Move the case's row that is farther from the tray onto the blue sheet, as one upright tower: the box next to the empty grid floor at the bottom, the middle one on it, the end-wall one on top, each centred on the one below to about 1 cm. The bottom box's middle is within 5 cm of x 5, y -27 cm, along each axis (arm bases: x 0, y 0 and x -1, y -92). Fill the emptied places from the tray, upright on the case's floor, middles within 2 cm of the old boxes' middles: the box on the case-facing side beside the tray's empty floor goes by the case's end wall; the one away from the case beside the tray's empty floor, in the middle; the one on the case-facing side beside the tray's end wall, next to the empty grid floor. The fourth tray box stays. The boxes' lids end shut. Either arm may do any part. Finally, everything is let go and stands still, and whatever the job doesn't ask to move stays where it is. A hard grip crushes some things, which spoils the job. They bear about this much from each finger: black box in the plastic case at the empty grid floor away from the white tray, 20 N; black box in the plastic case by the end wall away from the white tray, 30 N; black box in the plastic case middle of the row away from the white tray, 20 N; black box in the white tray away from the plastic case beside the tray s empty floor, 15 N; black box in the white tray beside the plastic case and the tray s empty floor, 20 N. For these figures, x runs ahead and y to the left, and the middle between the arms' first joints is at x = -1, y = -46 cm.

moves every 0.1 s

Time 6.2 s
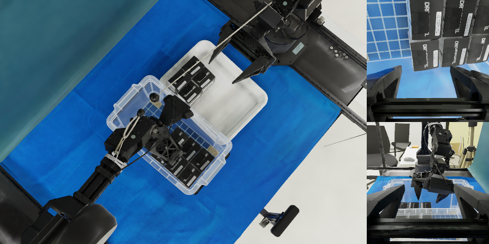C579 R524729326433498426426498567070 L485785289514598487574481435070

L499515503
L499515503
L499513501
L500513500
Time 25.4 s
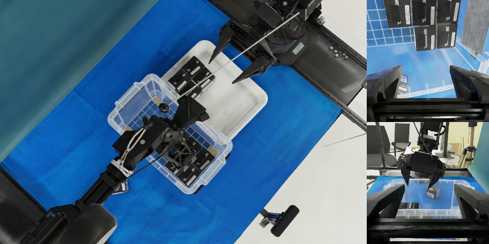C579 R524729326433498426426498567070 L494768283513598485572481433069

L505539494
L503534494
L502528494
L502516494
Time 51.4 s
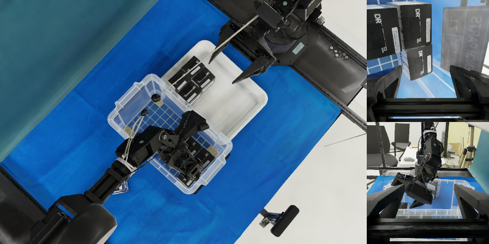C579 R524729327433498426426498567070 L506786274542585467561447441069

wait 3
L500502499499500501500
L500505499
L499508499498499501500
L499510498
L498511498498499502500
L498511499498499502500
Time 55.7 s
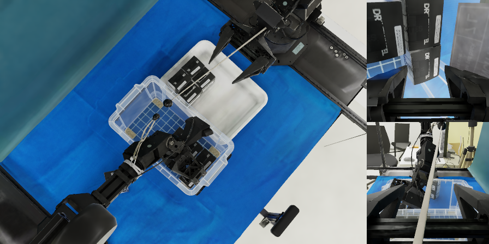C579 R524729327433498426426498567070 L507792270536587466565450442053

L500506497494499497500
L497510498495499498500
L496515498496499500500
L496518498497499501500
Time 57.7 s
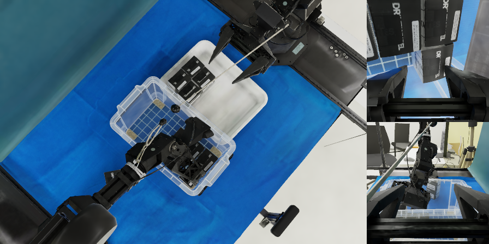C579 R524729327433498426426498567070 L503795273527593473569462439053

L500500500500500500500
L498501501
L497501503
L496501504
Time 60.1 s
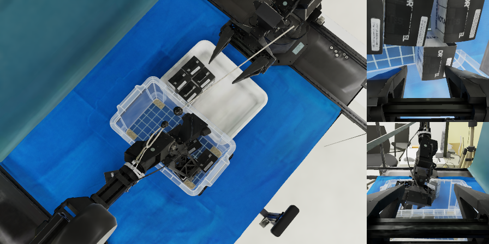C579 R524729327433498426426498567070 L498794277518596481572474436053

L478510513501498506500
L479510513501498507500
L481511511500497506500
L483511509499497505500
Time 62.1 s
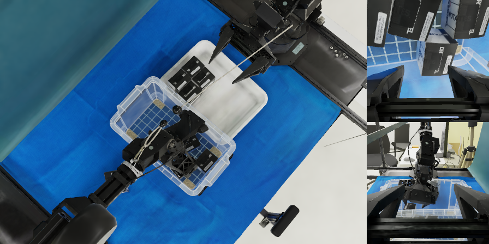C579 R524729327433498426426498567070 L495792279514598483574478436063

L506493498503502501500
L508495498504504503500
L510495497504505503500
L510497497505506503500
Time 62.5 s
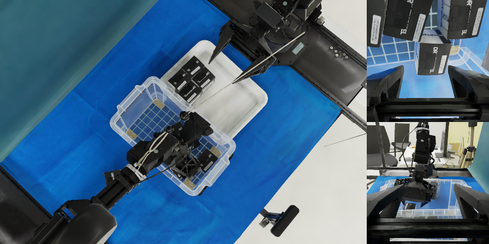C579 R524729327433498426426498567070 L497790279510599486572483433064

L509498498505506504500
L508499498505505504500
L506503498502503502500
L504507499
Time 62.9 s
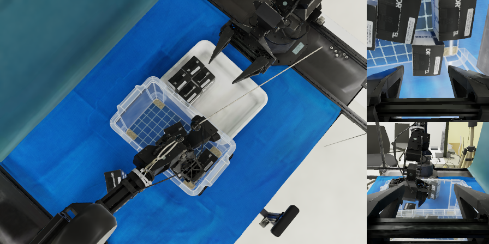C579 R524729327433498426426498567070 L499789278507599491569489429064

L502511500
L501512500
L500513499
L499514498
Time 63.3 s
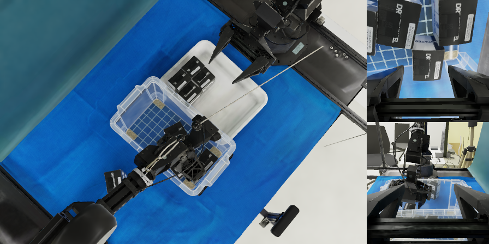C579 R524729327433498426426498567070 L500791279508599492569489429064

L498516497
L497517496
L498518496
L497516495
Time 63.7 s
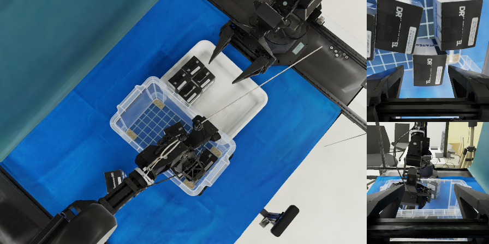C579 R524729327433498426426498567070 L500793279508599492569489429064

L497516496
L497516496
L498516496
L497513496
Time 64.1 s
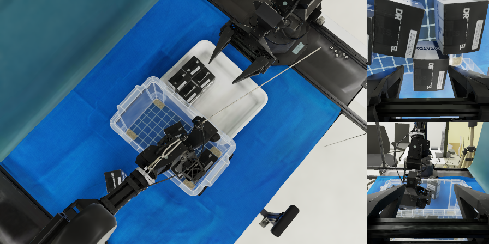C579 R524729327433498426426498567070 L500796279508599492569489429064

L497510496
L497509495
L497509496
L497509495
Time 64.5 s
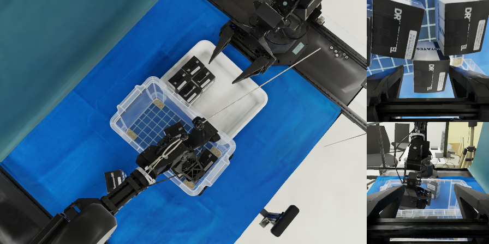C579 R524729327433498426426498567070 L500797279507599492569489429064

L498507497
L499504498
L500502498
L499502498
L499502499
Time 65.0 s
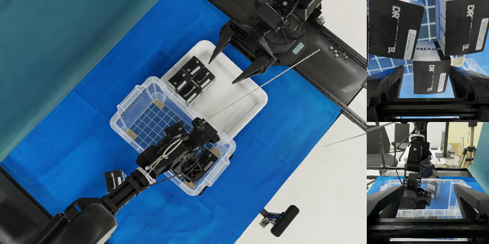C579 R524729327433498426426498567070 L500798278507599491569489429064

hold
hold
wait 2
L501500497500500500495
L502499496500500500495
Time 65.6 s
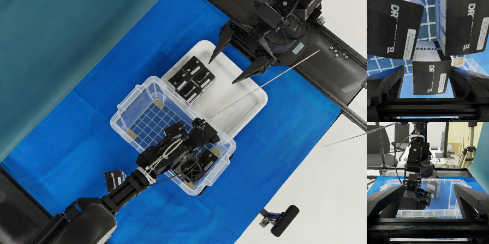C579 R524729327433498426426498567070 L500799278506599491569489429061

L502499496501500500490
L502498497501500500490
L502497499501500500490
L501497500500500500490
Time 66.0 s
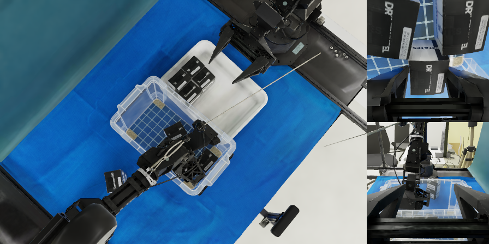C579 R524729327433498426426498567070 L500799277506599490569489429049

L501497500500500500493
L501497501501500499494
L501497501501500499495
L501496501501500500495
L502491501501497500505
L502485501501493499500
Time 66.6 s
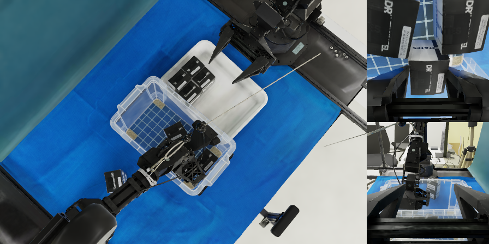C579 R524729327433498426426498567070 L500799277505599490571489430048

L502476503501494499500
L503468505501496498500
L504450509502498498500
L503435510503498498500
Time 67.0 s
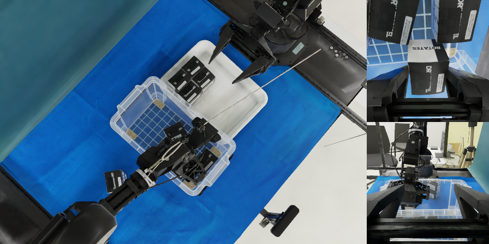C579 R524729327433498426426498567070 L500789276504599489573489433048

L503426511503494498500
L502421512503489498500
L501421512503487498500
L498421512503486498500
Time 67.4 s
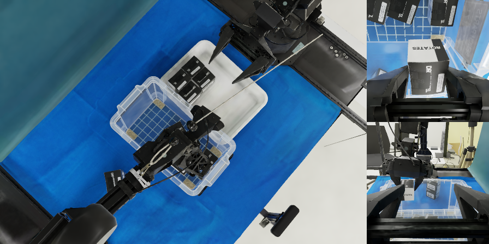C579 R524729327433498426426498567070 L501766278505599490580490441048

L487428508504485499500
L476435504504483499500
L466453499504482499500
L461470496503481499500
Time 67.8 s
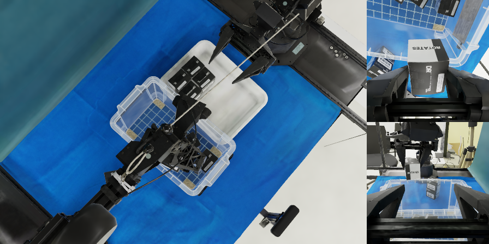C579 R524729327433498426426498567070 L493748278506600493590492457048

L462482494502483499500
L461491492502485500500
L460495491502485501500
L458496490502485500500
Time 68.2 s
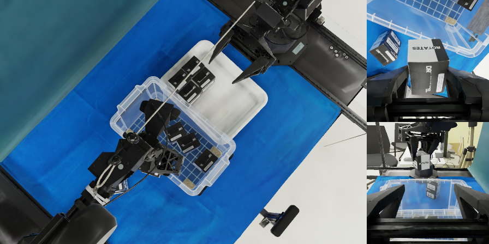C579 R524729327433498426426498567070 L480745274506600495596493474048

L468498494501489500500
L467498494502488500500
L464500492501486501500
L459500490501484501500
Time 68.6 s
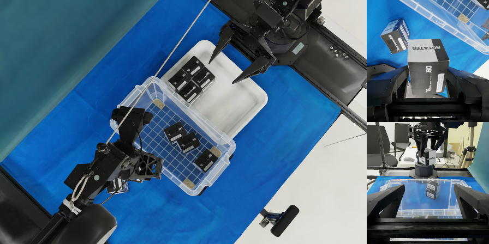C579 R524729327433498426426498567070 L468745270506600496599493488048

L470500495501488501500
L471507495501487501500
L468513493501483502500
L474511495501486501500
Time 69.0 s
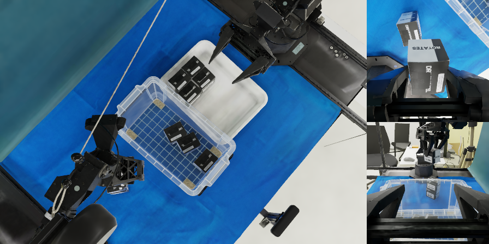C579 R524729327433498426426498567070 L459747267506600498600494502048

L480520498500490501500
L486530499500493501500
L487533499500494501500
L488529500500495501500
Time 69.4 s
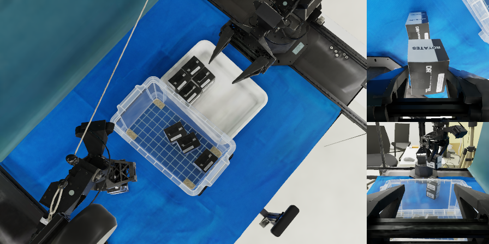C579 R524729327433498426426498567070 L453756265505600498599495512048

L491525501500496501500
L494521502500496501500
L497517503500496500500
L497514503500497500500
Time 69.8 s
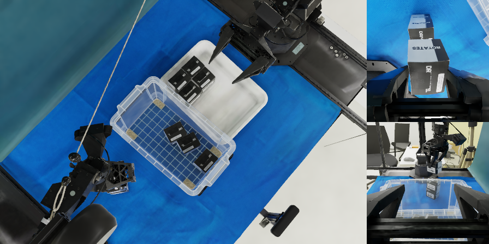C579 R524729327433498426426498567070 L452762265506600499599495514048

L497513503500497501500
L497513503500497501500
L497512502499497501500
L498512502
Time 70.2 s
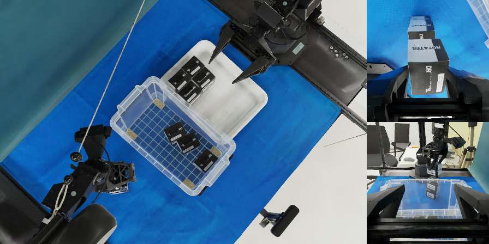C579 R524729327433498426426498567070 L452765265506600500599494516048

L498511503
L497509503
L498506502
L498505502
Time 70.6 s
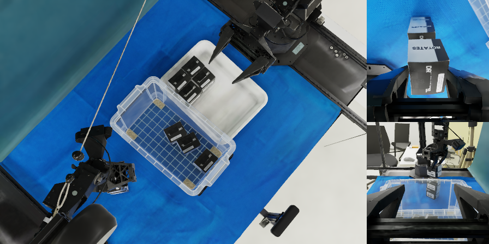C579 R524729327433498426426498567070 L452767265506600500599494516048

L498505502
L498504502
L498504502
L498503502
L498502502
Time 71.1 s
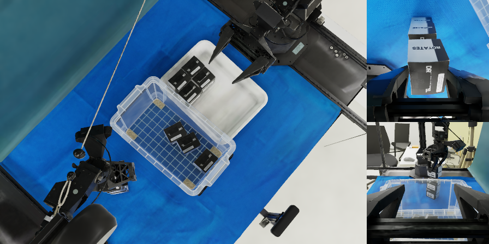C579 R524729327433498426426498567070 L451768266505600499598495517048

hold
hold
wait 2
L500502501501500498500
L501505501501500497500
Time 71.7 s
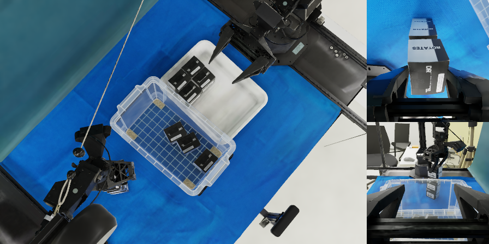C579 R524729327433498426426498567070 L451768266506600499598494518048

L501507501501500496500
L501507500501500496500
L501507500501500496500
L501504499
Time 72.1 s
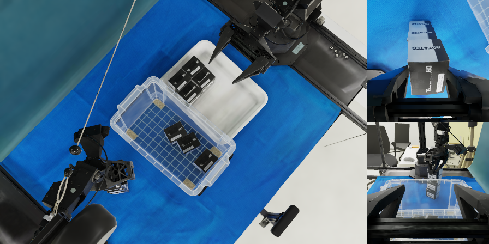C579 R524729327433498426426498567070 L451771266509600500598491519048

L501503500
L501504499
L501505499
L501506500
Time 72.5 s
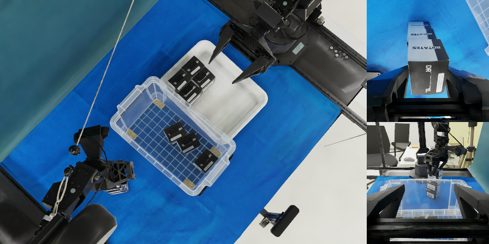C579 R524729327433498426426498567070 L451773267511599501598489519048

L500500500
L500500500500500500500
hold
hold
L501500500500500500523
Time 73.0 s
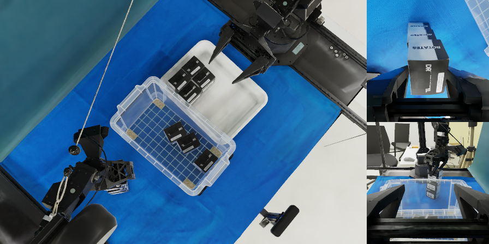C579 R524729327433498426426498567070 L451773267511599501598489519051

L501500500500500500523
L500500500500500500514
hold
hold
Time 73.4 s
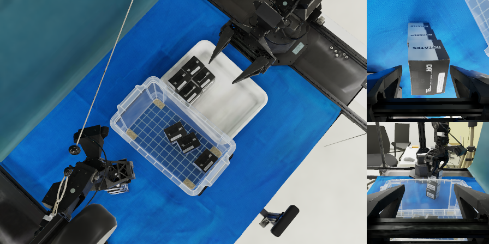C579 R524729327433498426426498567070 L451773267511599501598489519069

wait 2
L500489500
L501478500
L501459502
L502445503
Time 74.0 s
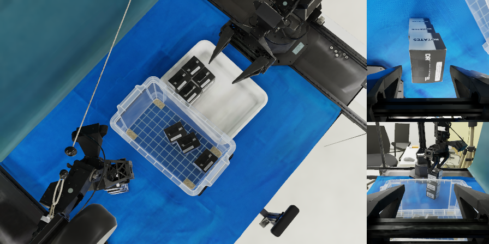C579 R524729327433498426426498567070 L451765266510599499598490519069

L501440502
L501440502
L501459501
L500479501
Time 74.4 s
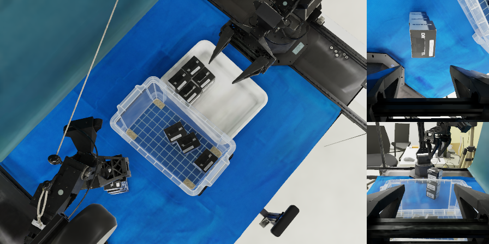C579 R524729327433498426426498567070 L451750266510599499598490519069

L501491501
L501493502
L501494502
L501493502
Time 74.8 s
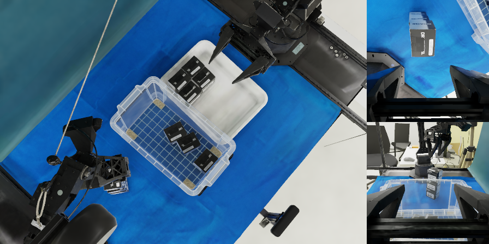C579 R524729327433498426426498567070 L451749266510599499598490519069

L500495501
L500497500
hold
hold
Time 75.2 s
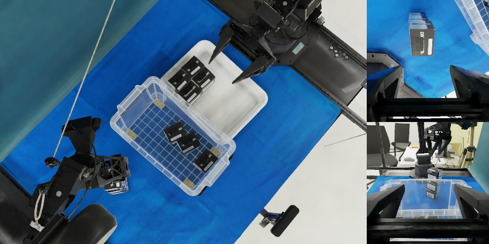C579 R524729327433498426426498567070 L451748267511599501598489519069

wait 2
L505496505502506499500
L510494510504511498500
L517493517506515497500
L524494522506518496500
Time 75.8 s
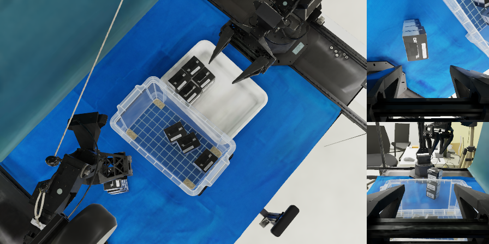C579 R524729327433498426426498567070 L455745271514599505599486506069

L524498520505520495500
L522502518504520494500
L524505520504520494500
L527507524504520493500
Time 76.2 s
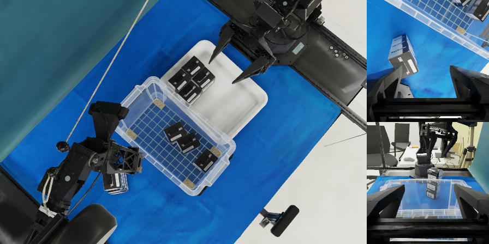C579 R524729327433498426426498567070 L463745278522597506596480479069

L530508525503520493500
L530508525503520493500
L529508526504520493500
L530507526504520493500
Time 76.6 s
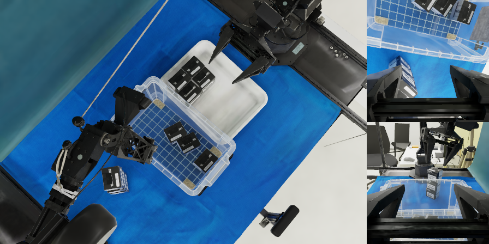C579 R524729327433498426426498567070 L473748287530595503586474455069

L531507525504520493500
L530506524504520493500
L529507522504521493500
L527508520504521492500
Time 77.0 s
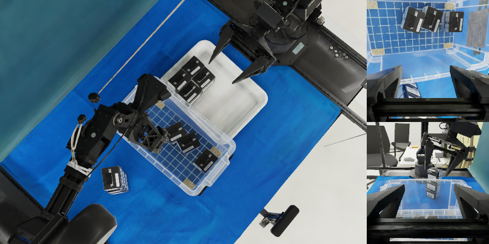C579 R524729327433498426426498567070 L483751295538593499569471434069

L525513517503518493500
L523517517502516493500
L518526514501510495500
L514532510501506496500
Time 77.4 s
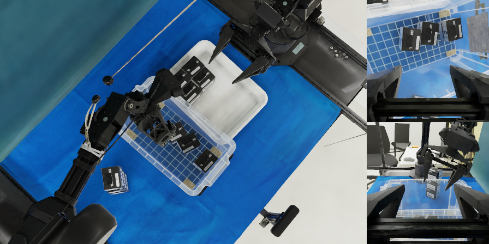C579 R524729327433498426426498567070 L490759301542590494555469422069

L512536508501504497500
L509540504500504498500
L506540501499503498500
L505536498498502498500
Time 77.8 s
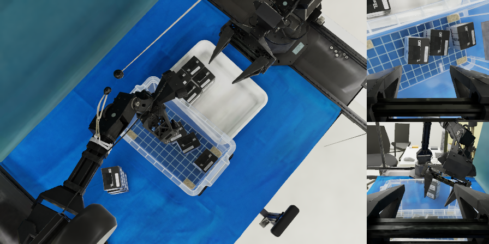C579 R524729327433498426426498567070 L492772304544590493551469420069

L504529498
L502518497
L501514497
L502514496
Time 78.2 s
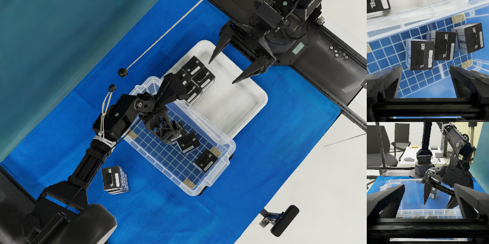C579 R524729327433498426426498567070 L493778305544589492551468420069

L502515496
L501513496
L501511496
L501510496
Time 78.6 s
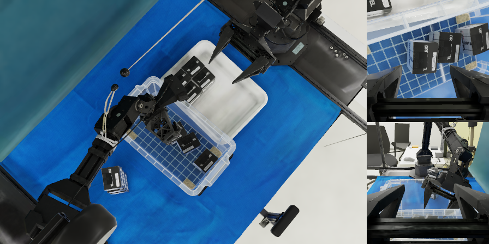C579 R524729327433498426426498567070 L493782305544589492551468420069

L501510496
L502509496
L501507496
L501505495
